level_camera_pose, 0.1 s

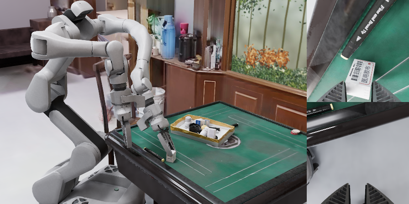R -107 697 1396, 11 99 -8, 31 -11 -94, 22. L 84 802 1517, 43 81 -41, 39 24 89, 37. Camera 847, 0 34 94, 100 0 0
R473674599511599492531489406022 L521700629543581459539524589037

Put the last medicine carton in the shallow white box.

R473674599511599492531489406023 L521700629543581459539524589035
